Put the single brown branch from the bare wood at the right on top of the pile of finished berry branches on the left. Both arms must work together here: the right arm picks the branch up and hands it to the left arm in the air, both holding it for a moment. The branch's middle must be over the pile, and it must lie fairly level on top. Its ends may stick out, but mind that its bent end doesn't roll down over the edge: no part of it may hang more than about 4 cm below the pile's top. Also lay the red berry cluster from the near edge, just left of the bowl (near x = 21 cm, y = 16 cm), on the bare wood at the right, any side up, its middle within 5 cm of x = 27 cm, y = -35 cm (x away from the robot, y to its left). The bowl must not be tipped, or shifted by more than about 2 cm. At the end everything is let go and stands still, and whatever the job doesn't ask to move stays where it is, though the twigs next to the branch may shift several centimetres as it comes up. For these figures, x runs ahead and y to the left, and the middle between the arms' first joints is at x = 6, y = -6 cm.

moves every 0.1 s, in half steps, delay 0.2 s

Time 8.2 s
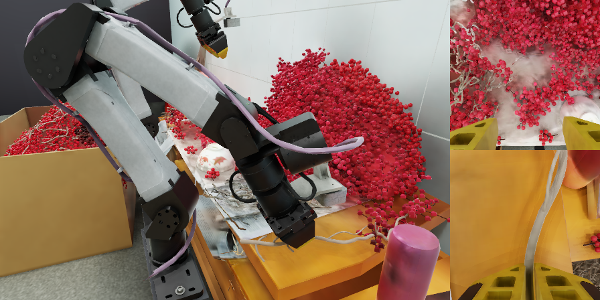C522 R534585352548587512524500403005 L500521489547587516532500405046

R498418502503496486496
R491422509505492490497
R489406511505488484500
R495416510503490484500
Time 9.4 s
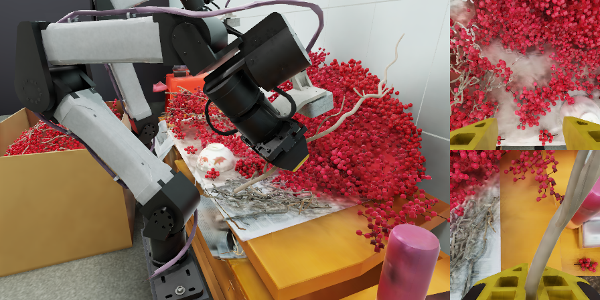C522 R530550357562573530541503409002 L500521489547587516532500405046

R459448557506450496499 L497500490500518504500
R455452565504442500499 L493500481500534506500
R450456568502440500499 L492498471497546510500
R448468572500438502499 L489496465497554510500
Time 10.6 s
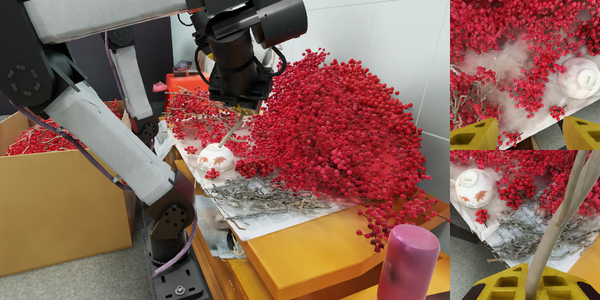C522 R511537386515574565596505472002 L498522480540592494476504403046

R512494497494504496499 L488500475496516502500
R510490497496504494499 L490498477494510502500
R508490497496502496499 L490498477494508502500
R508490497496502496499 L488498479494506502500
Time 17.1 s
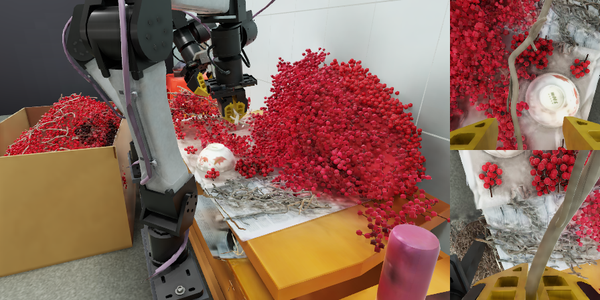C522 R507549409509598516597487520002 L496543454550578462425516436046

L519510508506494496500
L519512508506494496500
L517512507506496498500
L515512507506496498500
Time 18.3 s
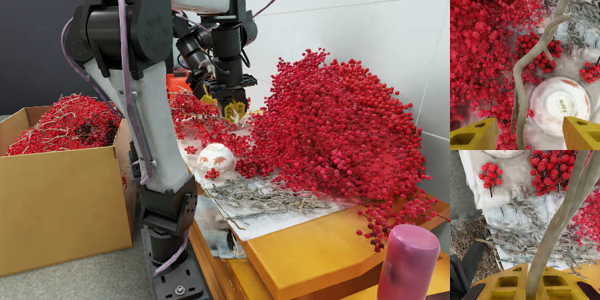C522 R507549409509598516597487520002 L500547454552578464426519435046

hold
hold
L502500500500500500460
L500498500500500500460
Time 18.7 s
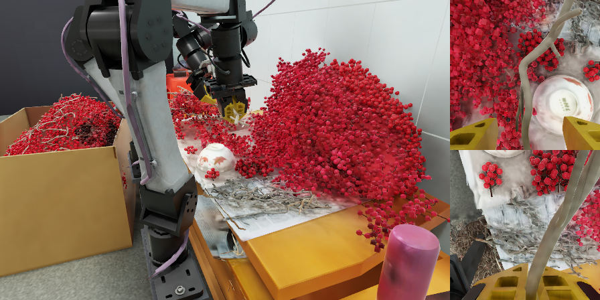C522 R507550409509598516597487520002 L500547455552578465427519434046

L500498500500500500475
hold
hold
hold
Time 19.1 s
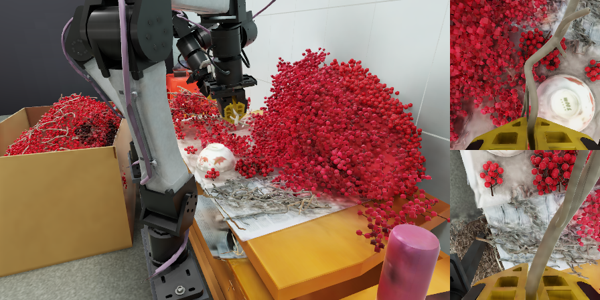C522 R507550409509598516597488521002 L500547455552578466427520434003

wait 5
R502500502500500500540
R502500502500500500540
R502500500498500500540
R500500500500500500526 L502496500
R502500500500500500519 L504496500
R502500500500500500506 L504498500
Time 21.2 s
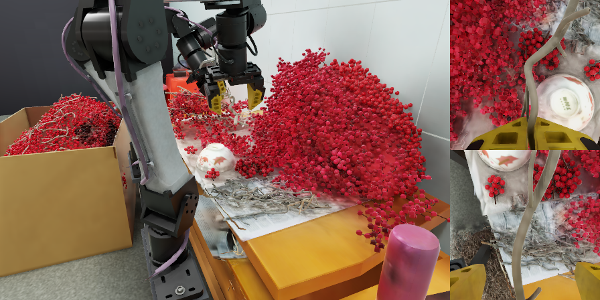C522 R508539409505595530598490517065 L500547456552578466427520434003

R460474521517486511500 L471512556500500502499
R464478525515488507500 L465510563498500502499
R463482531514488505500 L462502569498500500499
R467486533514490503500 L462496569498500498499
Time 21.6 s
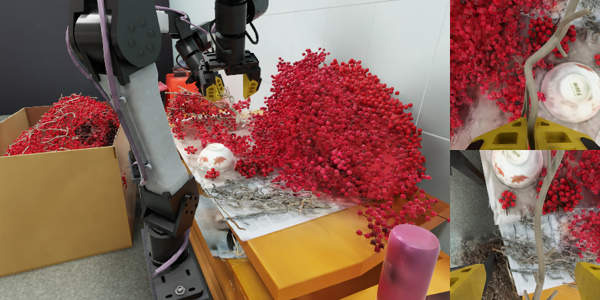C522 R503536410497593536597494522065 L498549466553579469431520431003

R471488536514492501500 L463492565498498498499
R475490536514494501500 L465490563498498498499
R475494536512494503500 L465488561498496500499
R475496534512494503500 L465488561498494500499
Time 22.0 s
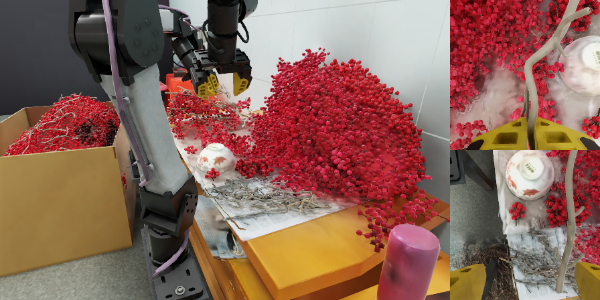C522 R499535415495592539596494527065 L493548481556578474436522426003

R473502536510494503500 L465488563496492500499
R473506538510494505500 L467488564494492500499
R473508542508494505500 L469490564494492500499
R472510546508494505500 L471492562494490500499
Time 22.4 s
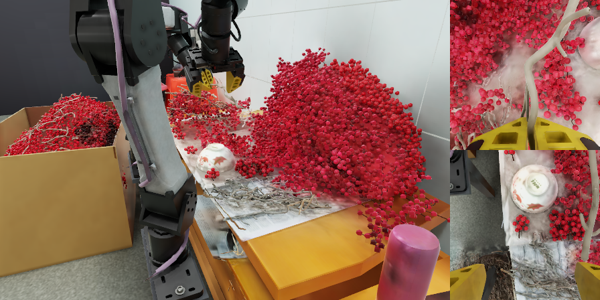C522 R495535419493590543595493531065 L489546495559579480442524422003

R472516552506492504500 L471492562494490500499
R472522554506492504500 L473494564494488500499
R473528558504494502500 L475496566492488499499
R473530560504494502500 L477498566492486499499
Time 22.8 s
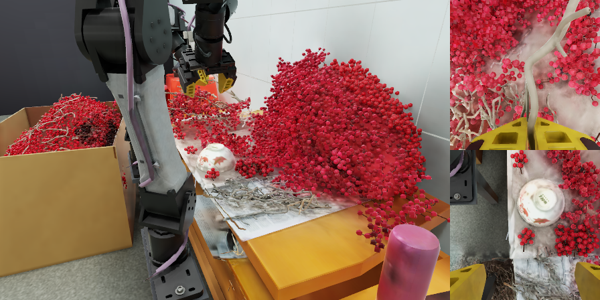C522 R490537425490589544593493535065 L485544509560579486448525419003

R477536564502494502500 L478500568492486499499
R483542565500494500500 L478500568492484499499
R485550567498496500500 L480502571492484499499
R486554569496496498500 L480504573492484501499
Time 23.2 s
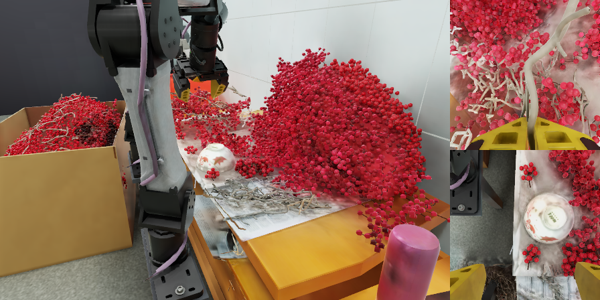C522 R486542433486589543592495540065 L483544523561579492455526415003

R486558569494496498500 L482506575490482501499
R488558571494496498500 L482508575490480501499
R488554573496494496500 L482512575490480503499
R490546575498494496500 L482514575490480503499
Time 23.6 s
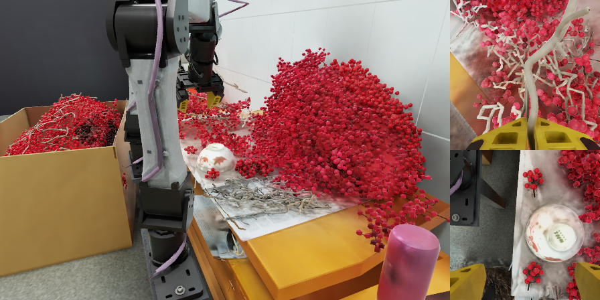C522 R483553442484592536590499543065 L481543537562578497461527412003

R488542577500494496500 L482516579490480505499
R488542577498494496500 L478520578490478505499
R491528555 L478520548488482505499
R492526552500496496500 L477520540487484507499
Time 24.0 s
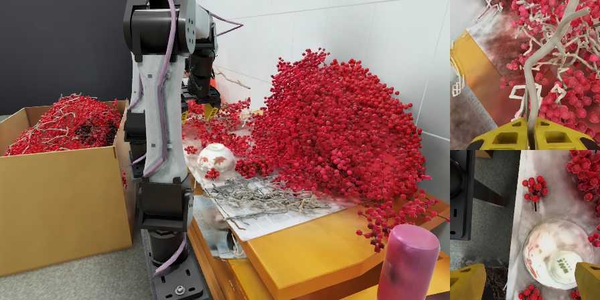C522 R480562452483594531588500547065 L481544552563578503469529410003

R494524544500496496500 L479518536487484507499
R492526550 L480516545489484507499
R493522538500498496500 L478522526487486507499
R493520532498498496500 L476526518485488507499
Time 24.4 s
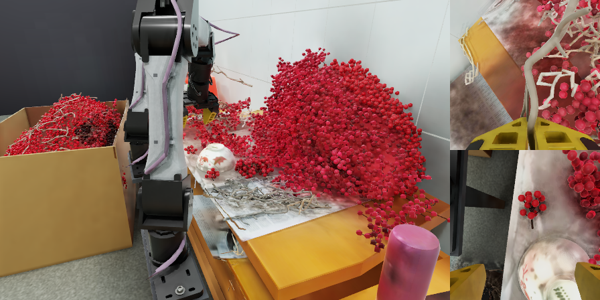C522 R479567458484594529587500549065 L481544561562578507474530408003

R496514530 L477524514485488507499
R496514530500498498500 L479520516487490507499
R496518524 L479522514487490507499
R496516522498498498500 L479524510485490507499
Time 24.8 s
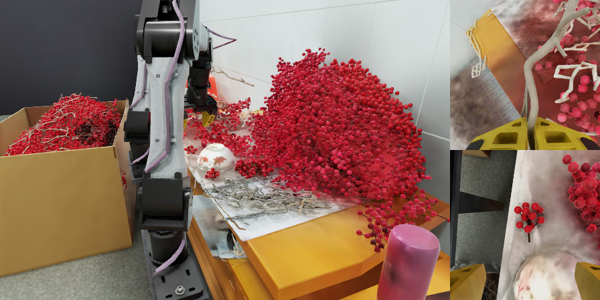C522 R478569461484595528587500550065 L480544565562578509477529407003

R496514522 L479524508485490507499
R494512524498496498500 L479524508485490507499
R494514522 L477524508485490507499
R497512516 L478522502487492507499
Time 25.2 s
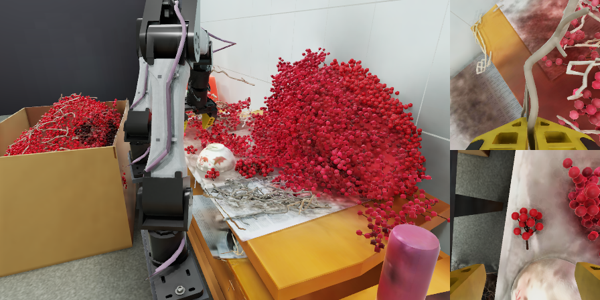C522 R478571463484595527587500550065 L480545569561578510479529407003

R497510508 L478524496488494505499
R498508506 L481524492486494505499
R498506506 L481522492488494505499
R498506504 L483522493488494505499
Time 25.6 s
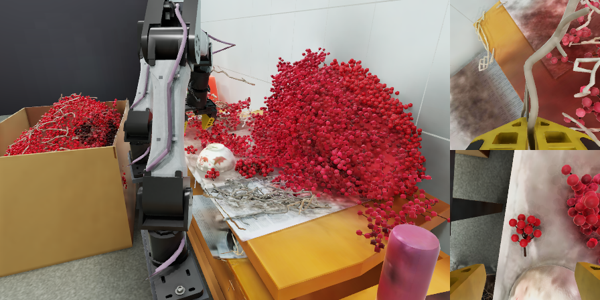C522 R478572465484595527586501550065 L479545570561579511480528406003

R498506504 L483522493488496505499
R498506504 L485522493488496505499
R498504502 L489518493490498505499
L494510498
hold
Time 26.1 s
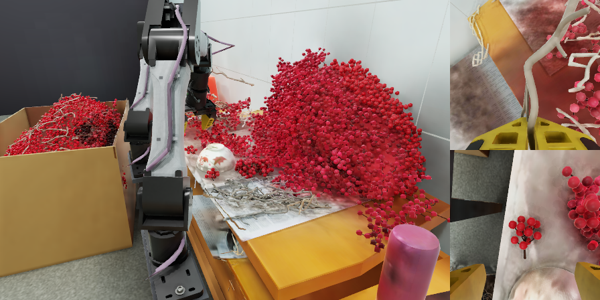C522 R477573466484595526586500551065 L477548569559580508481523404003

L500492500
L502494500
L502496500
L502496500
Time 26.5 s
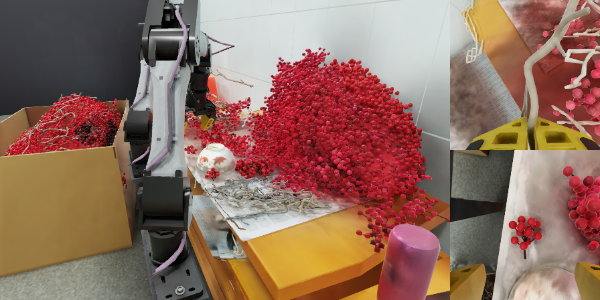C522 R477573466484595526586500551065 L477548569558581507481522404003

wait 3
R498512502498500498500 L500508506500498498499
R498526504496502498500 L499518512
R493546507492502495500 L498536520498494500499
R493562511490504495500 L496552526496492500499
R495548512492504495500 L496544522496492500499
R497542514494506496500 L494546526496492500499
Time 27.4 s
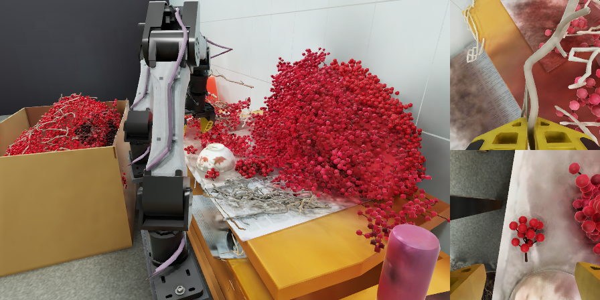C522 R476578466486597522585501552065 L477550570558581508483521404003

R499534516496508496500 L494546526496492500499
R499534518498508496500 L492550523494492500499
R499528512498506496500 L495544518494494500499
R499526508498506496500 L495534512494496500499
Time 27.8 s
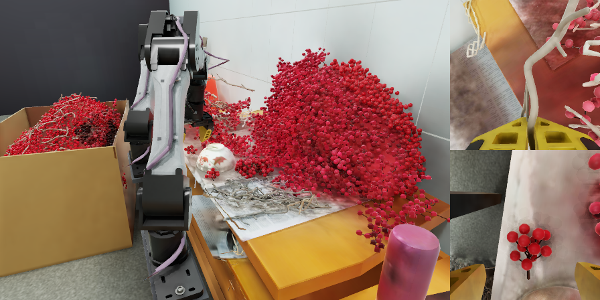C522 R475585467488598518586501551065 L477555573558581509486521403003

R499522508498506498500 L495522508
R499522510498506498500 L496518504
R497524510498506498500 L498516504
R497524508498506498500 L498514504
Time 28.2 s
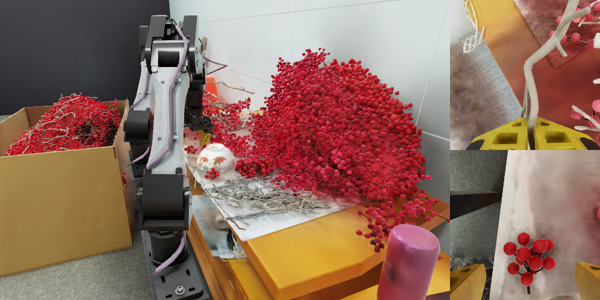C522 R475588468490598516586500551065 L476557574558581508486520403003

R497522508498506498500 L498512504
R499520508498506498500 L498512502
R501516508 L500508500
R502510506
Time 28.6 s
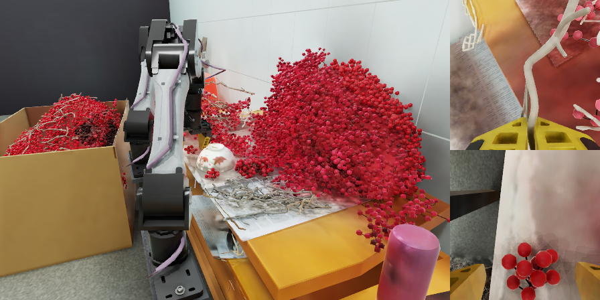C522 R474591468491599514586500550065 L476559575558581508487519403003

R502506504
R500504504
R500504504
R500504504 L502496498
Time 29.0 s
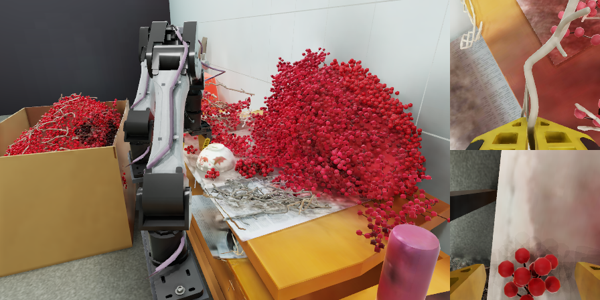C522 R474592468492599514587500550065 L476559575558581508487518402003

R500504502 L500496498
R500504502 L500496498
L500496498
L502496500
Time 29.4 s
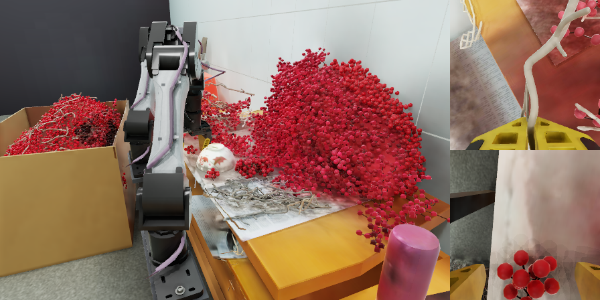C522 R474592469492599515587500548065 L476560575558581508487518402003

L502494500
L502494500
L502494500
R500502498500500500460 L500496500502500500529
R500502498500500500460 L500496500502500500529
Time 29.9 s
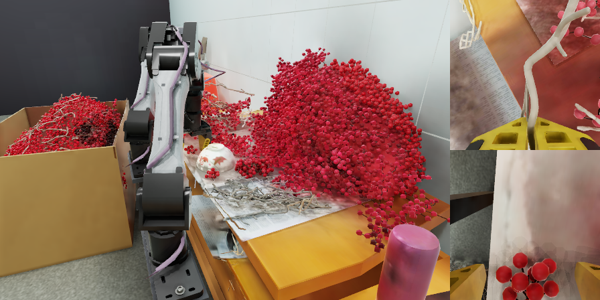C522 R474592469492599515588500548065 L476560575558581507487518402003

R500502498500500500475 L500496500502500500519
R500502496498500500485 L498498496
R500502496498500500485 L498498496
R500502496498500500485 L498498496
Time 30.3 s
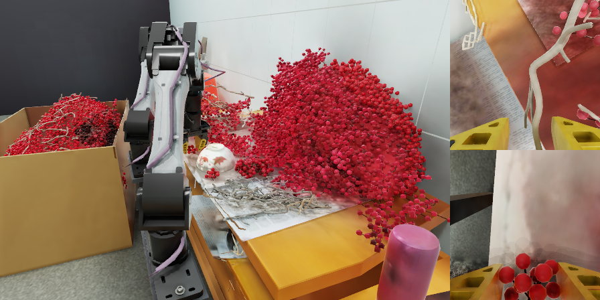C522 R474592469492598515588499548038 L476559575558581508488519403030

R500502496 L500498496
R500502496 L498498496
R500502496 L498498496
R500502496 L498498496
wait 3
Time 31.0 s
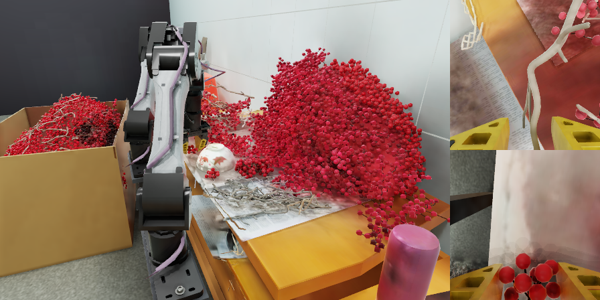C522 R474592469492598515588499548038 L476559575558581508488518403030

hold
R500472496 L500486500502500500500
R502444494 L500476500506500500500
R507400485500502500490 L500446498512500499500
R514360481506504500490 L498416498520500498500
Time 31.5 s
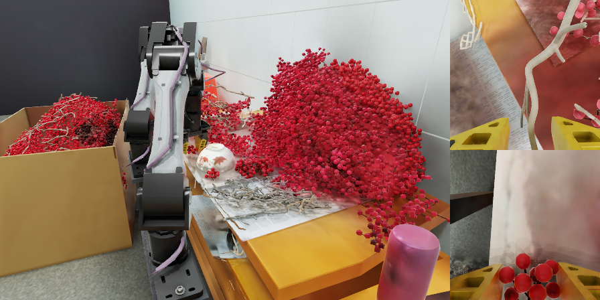C522 R474592468492599513588501548038 L476560574558581507488518402030

R523364466508510501490 L499396486524500496500
R528376450508514501490 L500386474524502496500
R530406454508516501490 L500408474520502496500
R537442441504520500490 L499432462512502497500
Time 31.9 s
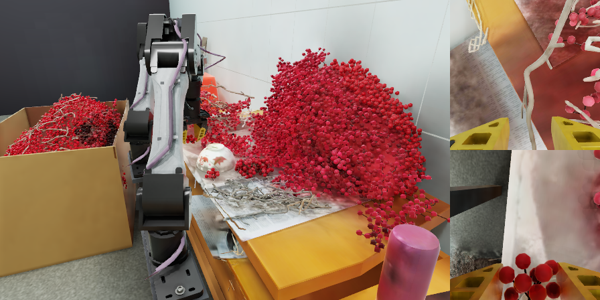C522 R475577465492599514589500547038 L475548572558580514488525404030

R540466429502524500490 L500452452
R544472421504528500490 L501458440
R548466430510530499490 L501448438
R549462438516530497490 L501442436
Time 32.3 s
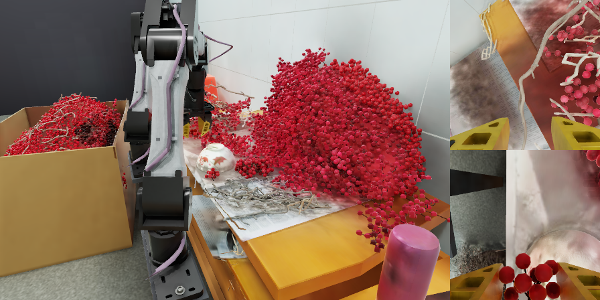C522 R480575452493599509593503537038 L474538563558580516488528405030

R549466442516530497490 L501440436
R549470440516528497490 L501446436
R549472442514528497490 L503450436
R549474440514528497490 L503470458
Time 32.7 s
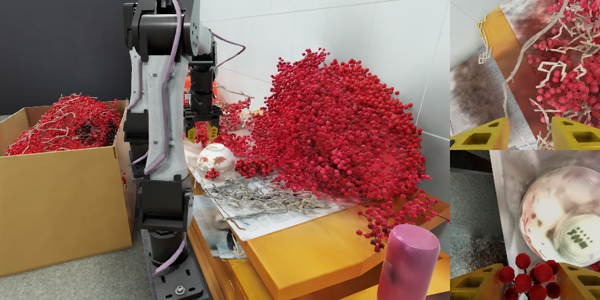C522 R487573439495599510597502523038 L473528552559579519488531406030

R547476438514528497490 L506486478
R547478436512528497490 L506500496
R548478434512528495490 L507508507
R547478436512528495490 L507506509
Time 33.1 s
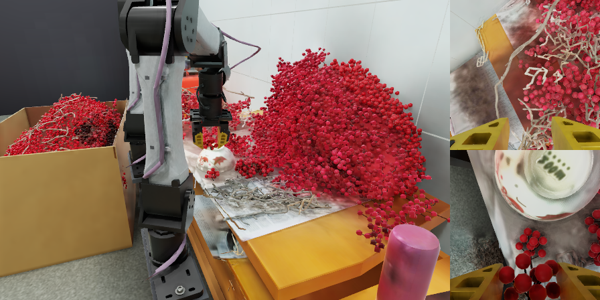C522 R494573426497599512600502509038 L473523545559579518488531406030

R548482434510528495490 L507504511
R548482432510528495490 L507504511
R546486429508526497490 L505504508
R544486427508526497490 L503504510
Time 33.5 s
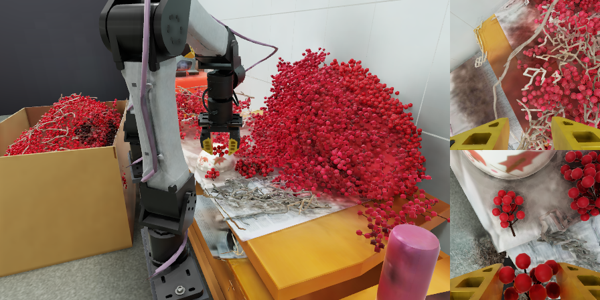C522 R501572414500599513600501493038 L473523545559579518488530405030

R542486427508524497490 L503504510
R540488425506522496490 L503504508
R536488425506520496490 L502502506
R536490425506518496490 L502498502
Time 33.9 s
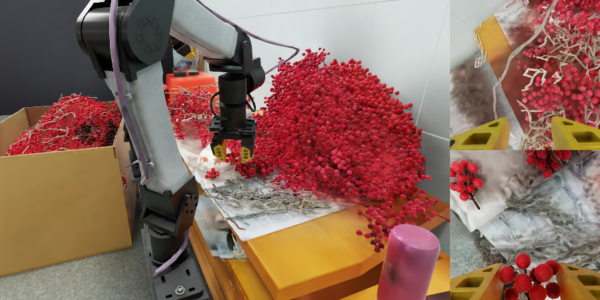C522 R509572402504599515597500476038 L474524546559579517488530405030

R534490425506516498490
R534490427506516498490
R532492426506516498490
R530492428506514498490
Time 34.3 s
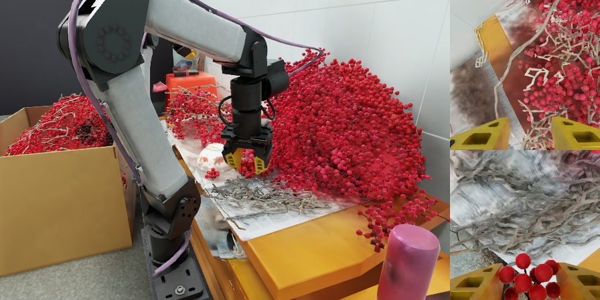C522 R516572389506599514592500461038 L474524547559579518488530406030

R530492428506514496490
R532492428506514496490
R532494430504514496490
R532496430504514496490
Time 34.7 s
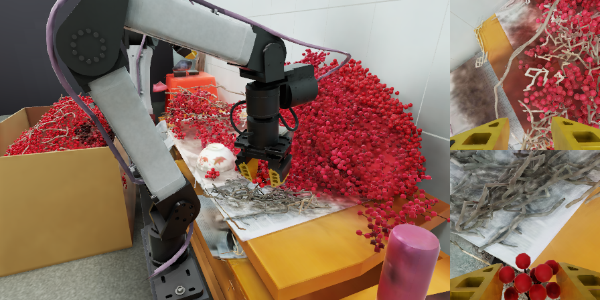C522 R523572375508599513585500448038 L474524547559579518488530406030

R534500432504512496490
R535514435506512496490
R539522441506510495490
R533542459505504492490
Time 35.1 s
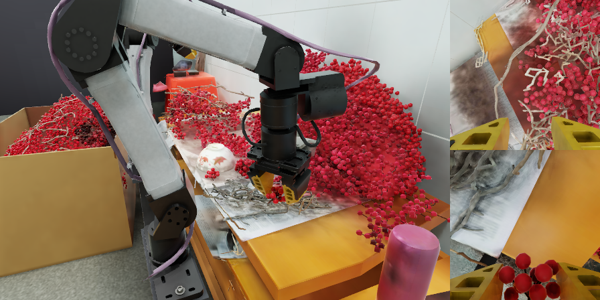C522 R527574362507599511577501437038 L474524547559579518488530406030

R528554474505500490490
R519544489505496490490
R523536494505496488490
R526530498505496486490
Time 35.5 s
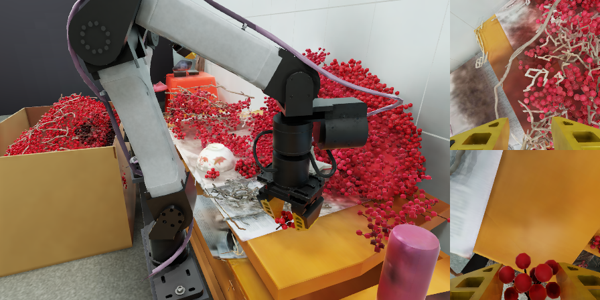C522 R529583356505599511574503433038 L474524546559579518488530406030

R522532500505496486490
R518528499505498488490
R518518499505498488490
R520512502505498488490
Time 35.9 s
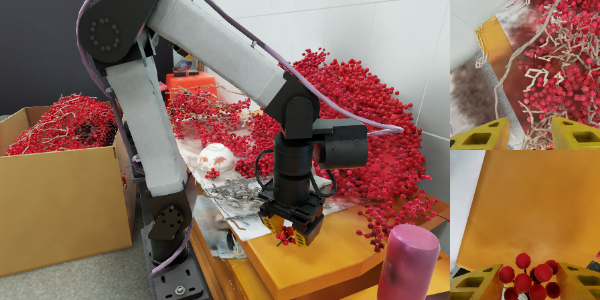C522 R530589355507599511575502434038 L474524546559579518488530406030

R516510503505498490490
R512512503505498492490
R512512503505498492490
R512512503505498492490
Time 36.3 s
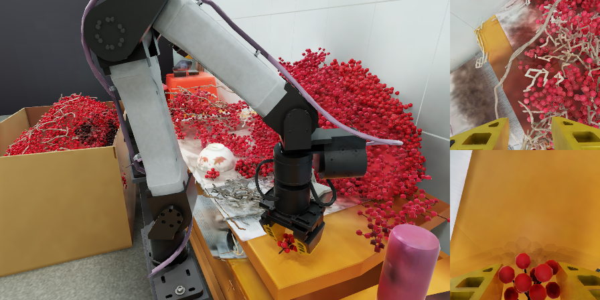C522 R531592355509599511575501434038 L474524546559579518488530406030

R512506503505498492490
R510500503505498492490
R510496503505498492490
R508494503504498494490
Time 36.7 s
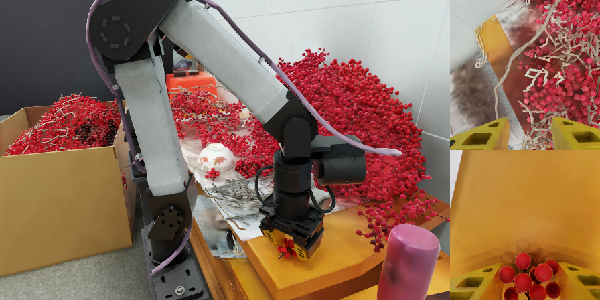C522 R531595355509599511575501434038 L474524546559579518488530406030

R508494503504498494490
R508494503504498494490
R506494502504498494490
R506494502
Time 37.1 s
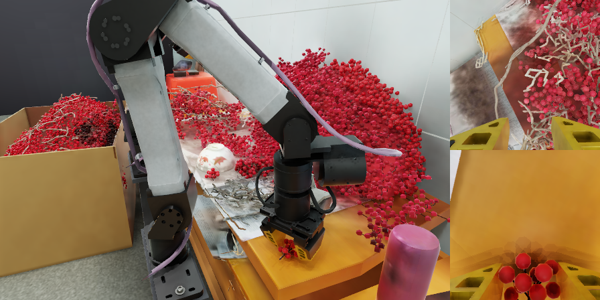C522 R532595355510599512575501434038 L474524546559579518488530406030

R504496502
R502496502
R502496500
hold
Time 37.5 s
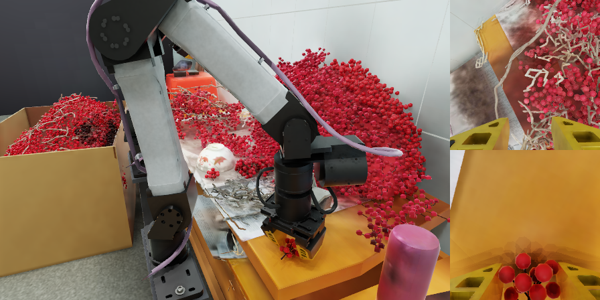C522 R532594355511598514576501435038 L474524546559579518488530406030

hold
R500500500498502500529
R500500500498502500529
R500500500498502500521
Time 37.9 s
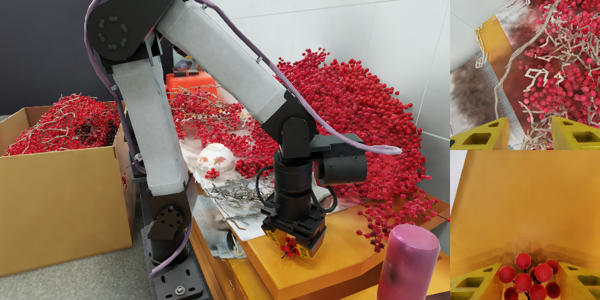C522 R532594355512598514576500435045 L474524546559579518488530406030

hold
hold
hold
R496474494502500498500
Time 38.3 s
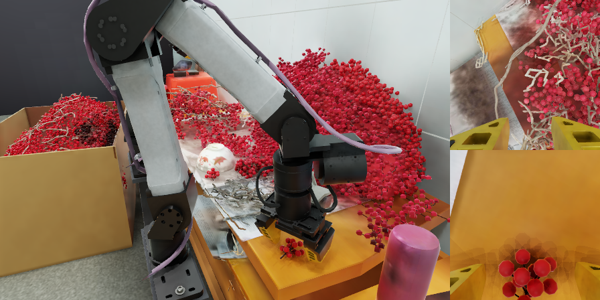C522 R532594355512598514576500435065 L474524546559579518488530406030

R493446491504500496500
R489404487509500493500
R489372487515498489500
R483356489517494491500
